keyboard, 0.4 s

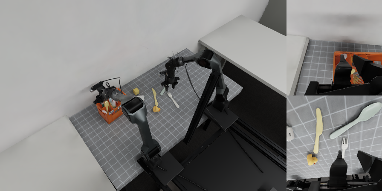R 199 1128 935, 6 99 -16, 91 1 42, 49. L -273 1038 778, -39 83 41, 73 1 68, 29. Camera 1197, 0 79 61, 100 0 0

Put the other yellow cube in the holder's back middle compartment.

L> d65 r17 w54 k7 e1 l5 z24
